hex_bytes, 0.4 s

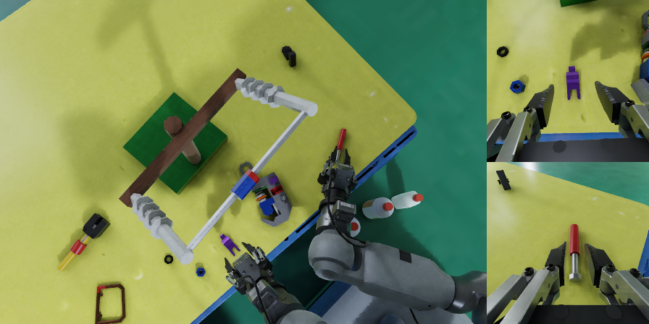R 254 925 209, 25 47 85, 97 -4 -26, 25. L -19 899 -48, -40 81 43, 74 0 68, 51. Camera 957, 0 98 19, 100 0 0

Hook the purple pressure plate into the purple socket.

800800800800800800BDD7927FC7F87FC9BE7F47C2
